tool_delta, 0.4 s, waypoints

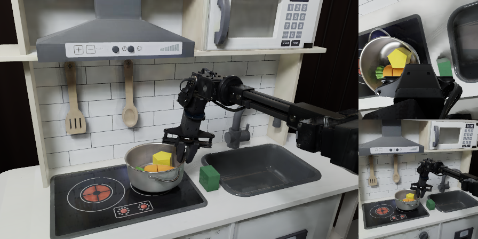R 22 287 516, -15 98 10, 98 14 13, 6. Camera 351, 2 38 93, 100 -4 0

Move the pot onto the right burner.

R502503517502500500494
